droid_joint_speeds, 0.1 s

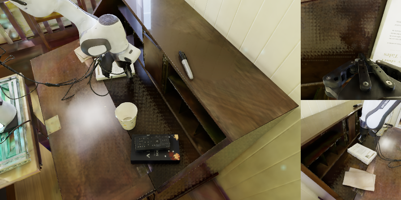R joints 3 29 -9 -119 7 157 -2, 624 -72 11, 16 -3 -99, 14 99 -1, 1. Camera 435 -695 778, 24 50 -84, 90 -43 0

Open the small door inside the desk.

[0.08, 0.06, -0.02, 0.14, -0.01, -0.08, 0.09, 1.00]
